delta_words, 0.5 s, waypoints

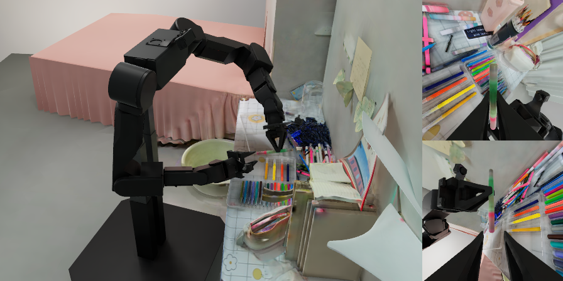R 159 949 1275, 84 2 55, 22 90 -38, 34. L 252 915 1278, 10 72 -69, -50 -56 -66, 11. Base. Camera 1067, 0 56 83, 100 0 0

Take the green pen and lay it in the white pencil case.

R right 14 down 3 away 13 tipnear 1 open 1 L close 11
